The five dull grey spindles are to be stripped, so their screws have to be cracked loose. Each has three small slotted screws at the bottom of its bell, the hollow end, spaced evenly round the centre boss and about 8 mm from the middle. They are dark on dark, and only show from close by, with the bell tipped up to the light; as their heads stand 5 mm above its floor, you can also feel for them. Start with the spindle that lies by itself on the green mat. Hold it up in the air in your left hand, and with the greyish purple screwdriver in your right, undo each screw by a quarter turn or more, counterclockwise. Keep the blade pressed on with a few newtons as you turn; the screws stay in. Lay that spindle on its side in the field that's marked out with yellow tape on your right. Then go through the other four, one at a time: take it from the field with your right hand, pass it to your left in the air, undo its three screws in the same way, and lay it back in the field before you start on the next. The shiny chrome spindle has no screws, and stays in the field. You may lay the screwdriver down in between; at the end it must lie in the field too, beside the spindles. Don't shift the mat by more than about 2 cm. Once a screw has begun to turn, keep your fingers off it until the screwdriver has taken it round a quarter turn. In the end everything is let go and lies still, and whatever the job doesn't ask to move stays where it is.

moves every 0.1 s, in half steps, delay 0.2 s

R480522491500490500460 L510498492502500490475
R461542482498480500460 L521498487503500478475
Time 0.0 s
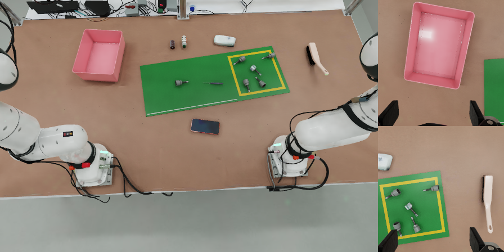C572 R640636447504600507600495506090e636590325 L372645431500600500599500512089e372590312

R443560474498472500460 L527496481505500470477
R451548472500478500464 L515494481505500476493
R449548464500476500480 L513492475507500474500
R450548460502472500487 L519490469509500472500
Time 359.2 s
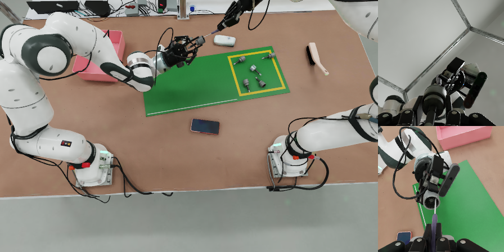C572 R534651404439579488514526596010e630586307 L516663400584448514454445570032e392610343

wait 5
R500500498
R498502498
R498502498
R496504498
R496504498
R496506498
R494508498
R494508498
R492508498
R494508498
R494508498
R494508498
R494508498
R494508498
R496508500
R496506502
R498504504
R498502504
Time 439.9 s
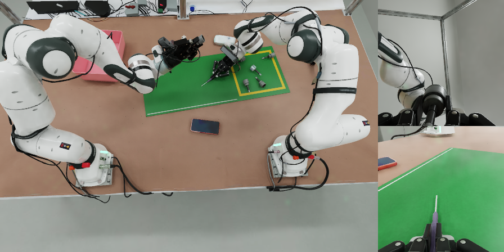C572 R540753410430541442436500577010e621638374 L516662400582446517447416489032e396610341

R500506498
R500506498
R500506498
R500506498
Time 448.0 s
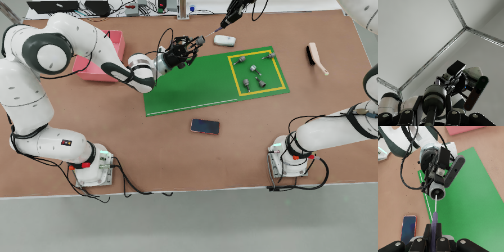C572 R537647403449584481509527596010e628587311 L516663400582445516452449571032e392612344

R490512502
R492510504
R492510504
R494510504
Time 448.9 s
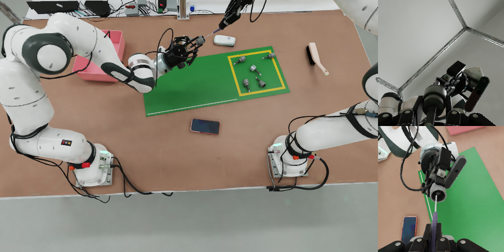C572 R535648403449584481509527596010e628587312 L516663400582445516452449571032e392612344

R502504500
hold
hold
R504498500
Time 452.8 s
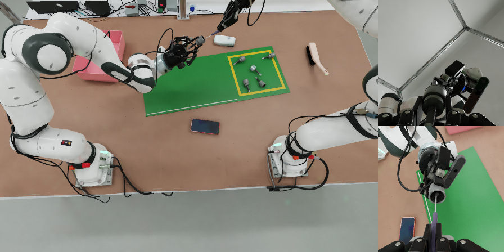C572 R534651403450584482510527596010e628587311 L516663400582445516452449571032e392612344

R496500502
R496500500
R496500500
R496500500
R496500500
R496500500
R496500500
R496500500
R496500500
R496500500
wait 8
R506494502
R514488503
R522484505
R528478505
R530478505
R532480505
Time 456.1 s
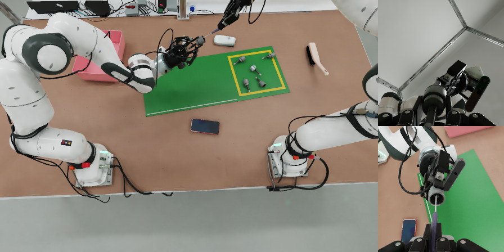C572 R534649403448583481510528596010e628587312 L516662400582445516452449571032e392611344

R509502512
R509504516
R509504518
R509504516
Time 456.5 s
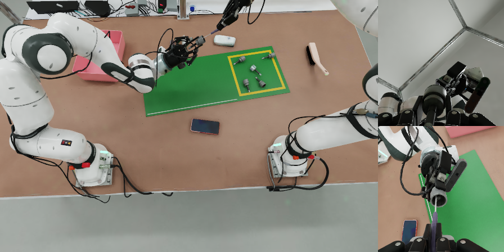C572 R533649403448583481510528596010e628587312 L516662400582445516452449571032e392611344

R509502514
R509500512
R509500512
R509500512
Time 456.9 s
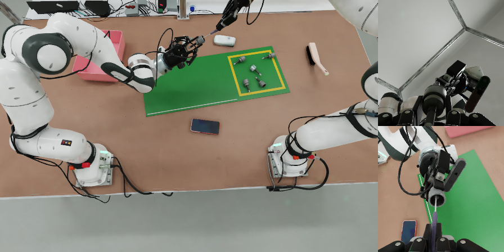C572 R533650403448583481510528595010e628587313 L515663400582445517452449571032e392611344

R511500512
R512500510
R512500510
R512500510
R512500508
R512500506
R510500504
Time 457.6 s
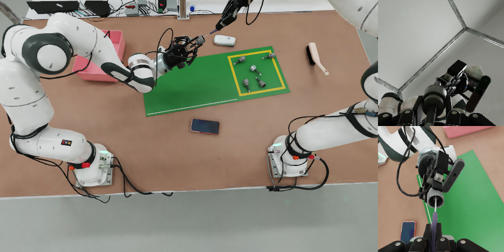C572 R533650404448583481511528595010e627587313 L515663400582445517452449571032e392611344

R508502502
R506502500
R504502498
hold
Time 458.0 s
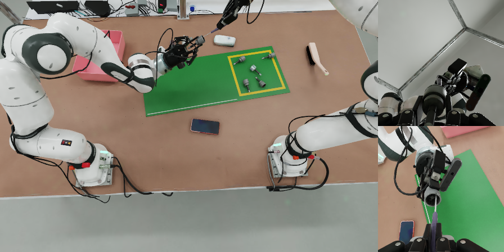C572 R534650405448584482512528595010e628587313 L515663400582445517452449571032e392611344

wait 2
R500500498
R500502498
hold
R498504498
R498504498
R496506500
R496506500
R496508500
R496506500
R496506500
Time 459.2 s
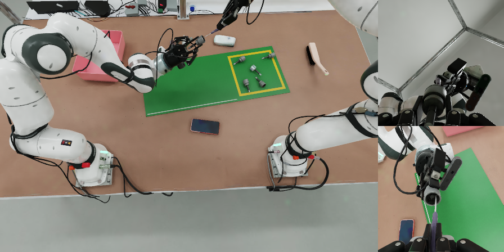C572 R534651405449584482512528595010e627587313 L516663400582445517452449571032e392611344

R498504500
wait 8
R504498502
R510496502
R512490501
R516486503
R514484501
R512482499
R508482496
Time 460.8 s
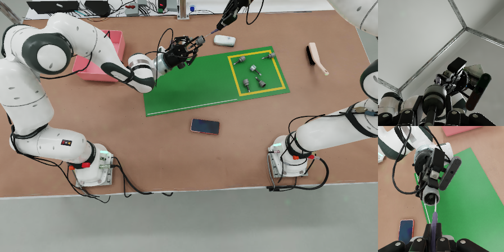C572 R534651405449584482512528595010e627587313 L516663400582445517452449571032e392611344

R506484496
R504486494
R504488494
R504488494
R502490494
R502492494
R502492494
R500494494
R500494494
R500494494
R502494494
R502494496
R502494496
R502494496
R502494496
R502494496
R502494496
R502496496
hold
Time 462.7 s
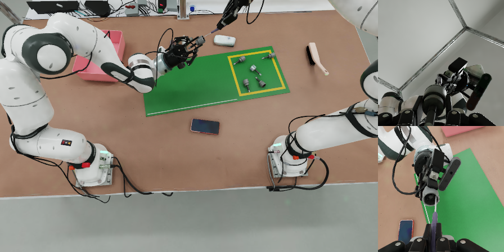C572 R534651405449584482512527596010e627587313 L516663400582445516452449571032e392611344

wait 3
R500502502
R498504502
R498506500
R496506500
R496508500
R496508500
R494510500
R494512500
R494512500
R494512500
R494512500
R494512502
R496510502
R496508504
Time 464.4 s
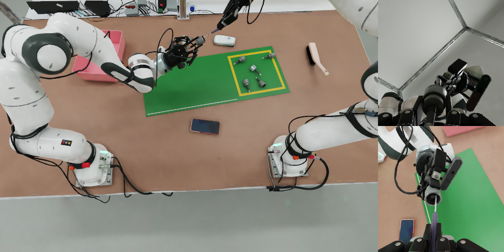C572 R534650404449584482511527595010e627587313 L516663400582445516452449571032e392611344

R496506506
R496502504
R498500502
hold
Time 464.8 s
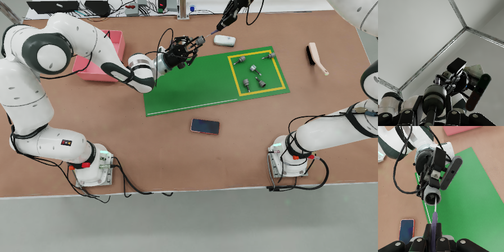C572 R534652405449584482512528595010e627587313 L516663400582445516452449571032e392611344

hold
R498500500
R496502500
R496502500
R494504500
R494504498
R494504498
R494504498
R492504498
R494504498
R494504498
R494504498
R494504498
R494504498
R494504498 L502498496
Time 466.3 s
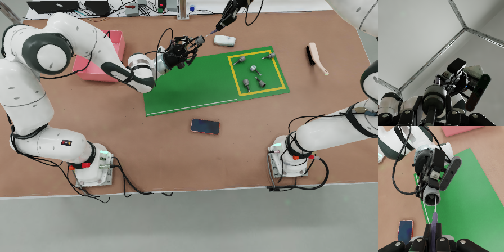C572 R533652405449584483512527596010e627587313 L515663400582446517452449571032e391611344

R494504498 L502498496
R494504498 L502498496
R496504498506496500491 L502498498488508498490
R496504496512492501491 L500496498478514495490
R496504496518488503491 L500496498470520495490
R498504496522484505491 L502494498468522495490
R502502494524482505491 L502494496466524493490
R504502492524482505491 L504492494466526493490
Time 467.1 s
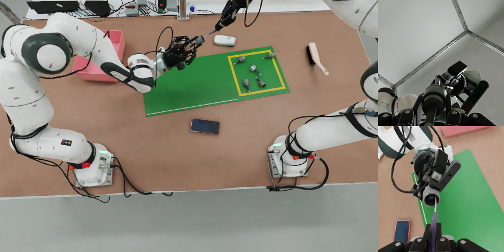C572 R532652405449585485509523597010e627587313 L515663401582446517456458579032e391611344

R506502490524484505491 L506494492466526493490
R506504490524484505491 L508494492466526495490
R506504490524484505491 L508496492464526494490
R506504492524482505491 L508496492464526493490
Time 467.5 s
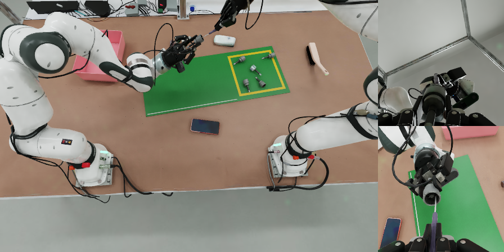C572 R532652406448585490502513599010e628587310 L514662401582445517465475590032e390611345

R506504492524482505491 L508496492466526493490
R506504492524484505491 L506496492466526493490
R506504494524484507491 L508496494466528493490
R506504494524484507491 L508496494464528491490
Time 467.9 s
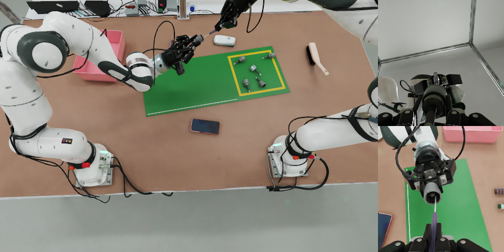C572 R532653405448585495494503600010e629586306 L514662402582446517476494597032e389611345

R508504494524484507491 L508494494464528491490
R508504496522484507491 L508494494464526491490
R508504496522484509491 L510494494466526491490
R508502496522484509491 L510494496466526491490
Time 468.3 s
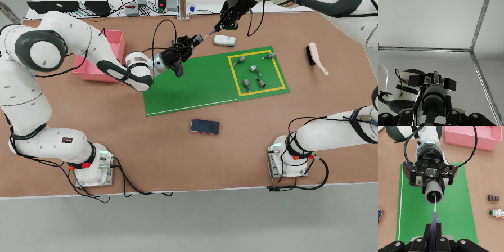C572 R532653405447585500487492599010e630586303 L513662402583447517489513598032e387611345

R508502496522486509491 L510494496466526491490
R508502496522486509491 L510494496466528489490
R510502498524486507491 L512494497466528489490
R510502498524484507491 L512494497464528489490
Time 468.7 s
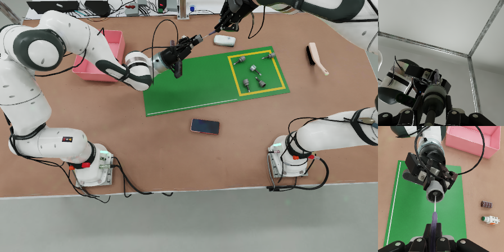C572 R532653405445583504480482596010e630586300 L513662402583447517501532595032e386612346

R512500501524486507491 L514494499464528489490
R512500501522486509491 L514492499466528489490
R512500501516490507491 L516492499476520491490
R512498501510494506491 L516492499488512494490
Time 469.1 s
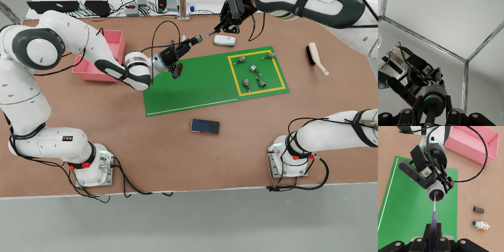C572 R532654405443581509473471592010e631586297 L512662402583446517514549586032e385613347

R510498500506496504491 L516492497494506496490
R510498500504496504491 L514492497498504496490
R508498500504498504491 L514492499
R508498500504498504491 L514494499
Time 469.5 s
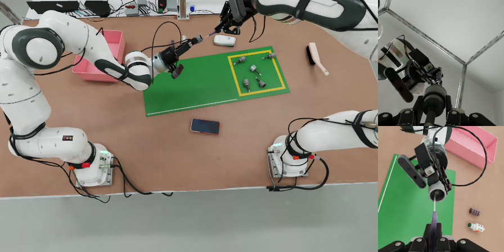C572 R532654404442580511471467590010e632586296 L513662402582446517520555581032e384613348

R508498500504498504491 L514494499
R508500500504498504491 L512494497
R506500500502498504491 L512494497
R506500500 L512494497
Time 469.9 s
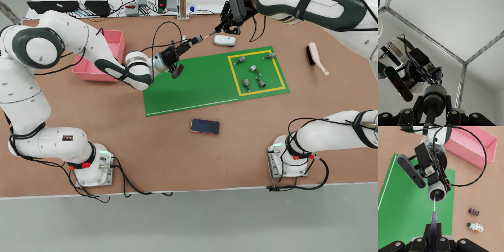C572 R532654405442580511471467590010e632586296 L513662403582445517520555581032e384614348

R506498500 L512494497
R508498500 L512494497
R510496500502498504491 L512494497
R516492503502498504491 L512494497
R524486503502496504491 L510494496
R530484503502496504491 L510496496
R534480503 L510498496
R536478506 L506500496
R536478507
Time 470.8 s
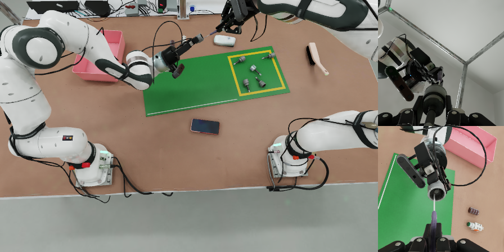C572 R534653405441580511471466590010e632586295 L514661402582445516521555581032e384614348

R534480509 L498506500
R532480511 L494508502
R545470514 L492510502
R561460519502498506491 L492508504
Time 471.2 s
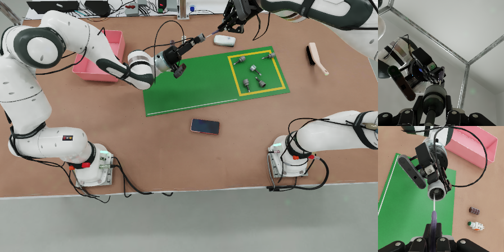C572 R535652404441580510470467590010e633586294 L515660402581444515523554581032e384615349

R577452521500496506491 L492508504
R581448515496492508490 L492508506
R562484507492486510491 L492508506
R540520504486482511491 L494506506
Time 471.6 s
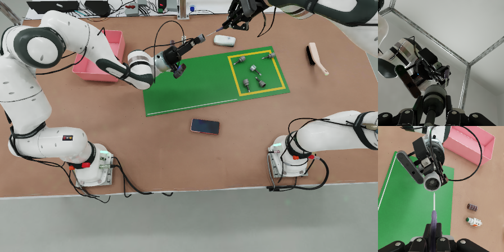C572 R541651407441580510471467590010e634586294 L515661401582444514523554581032e384615349

R522544501485482513491 L496504504
R508568504483482513491 L498502504516488505490
R500580506483482513491 L500500504534476507490
R496584506483482513491 L500500502548466510490
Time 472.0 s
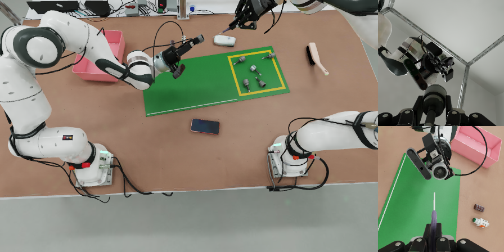C572 R547656408438578501467473590010e634586298 L514661402582445515522554582032e384615349

R498558506487486513491 L502498502540472508490
R498556506487486513491 L504498500544470508490
R498554504487486515491 L504496498548468508490
R496560504485484515491 L506494496554464510490
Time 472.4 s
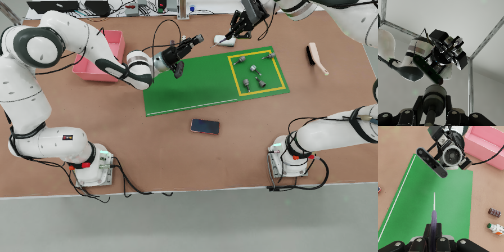C572 R546669408436577492462478590010e632586307 L514662402582445515509538592032e384615350

R498544506489488514491 L506492498544472508490
R496548510489488516491 L506490500544470508490
R492550512487486517491 L506486500550466508490
R491558514485484517491 L506484502556462510490
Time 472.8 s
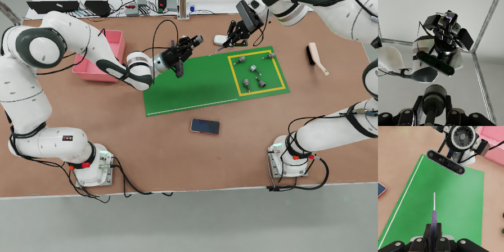C572 R545683407435574482458484589010e629588316 L514663402582445515491514599032e385615350

R493542518489488516491 L508484502544470510490
R491546524489488518491 L508482502544470510490
R491550522487488517491 L506480502550466510490
R491558522485486519491 L506480500556462510490
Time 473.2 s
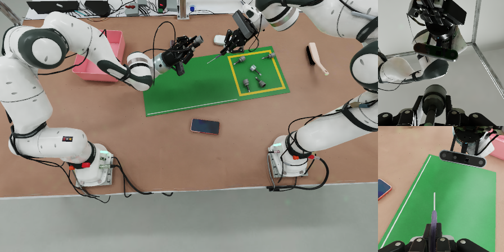C572 R544693406434571475454489588010e626590324 L514664402582445515477492597032e386615349

R493542522489488518491 L506480500546470508490
R491546526489488520491 L506482500546470508490
R491548526487488519491 L506480500550466510490
R489556524485488521491 L506480502556462510490
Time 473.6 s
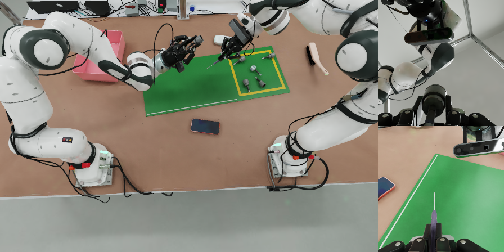C572 R543705406434567466450493586010e623595335 L514664402582445515463469588032e387615348

R491540524489490520491 L506480500544470508490
R491546526489490520491 L506480500546470508490
R489550526487488519491 L506480500550466510490
R487556525485488521491 L506480502556462510490
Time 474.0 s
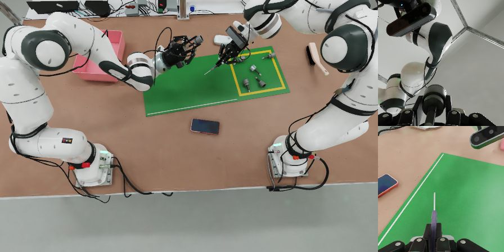C572 R542716406434562458445498584010e621602345 L514664402582445515453449571032e388614348

R491542526489490520491 L506478500544470508490
R493550528489490520491 L506478500550466508490
R493554526491490518491 L504478500556462510490
R495550526491492518491 L504478500558460510490
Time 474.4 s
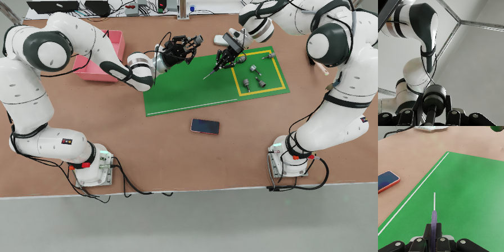C572 R541728407434556451441502581010e618611355 L514664402582445515445432549032e390614347

R497556524495494516491 L504478500568454513490
R501554522497494514491 L504478500572452513490
R503538522499496514491 L504478498562458511490
R503530522501498512491 L506480494538472508490
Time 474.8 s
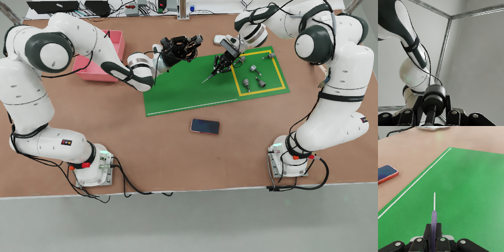C572 R539741407434552446439504579010e616621363 L514664402582445515443418510032e391613346

R503522524501498512491 L508482490520484505490
R503516524504498510491 L509482486510490504490
R503512524504500510491 L509484486506492504490
R503508524504500510491 L507486486504494504490
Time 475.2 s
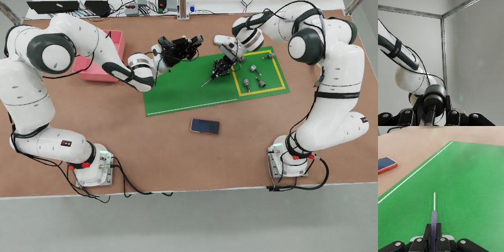C572 R539748407434551445438504578010e615627366 L515664402582445515445417493032e392613346

R505502522504500510491 L504484488504494502490
R505500522504500510491 L504484492504494502490
R505500522504500510491 L502482494504494502490
R505500522504500510491 L502482496504496502490
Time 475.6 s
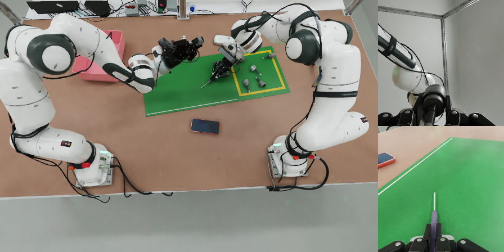C572 R539752407434551445438505578010e615630368 L515665401582445516446416492032e393613345

R503502522504500510491 L502482494504496502490
R503498522506500510491 L502480494506496502490
R505498522506500510491 L502484494504496502490
R505498522504500510491 L500488494
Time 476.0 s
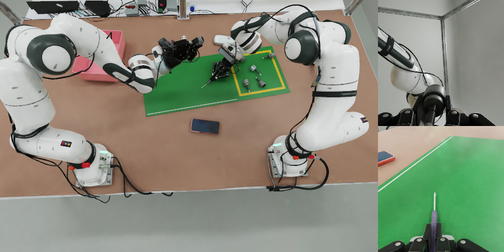C572 R539753407434550445438505578010e615631369 L515664401582445517446416491032e393612344

R505498522504500510491 L500494496
R505498522504500508491
R505498520504500508491 L498504504
R505498518504500508491 L500506506
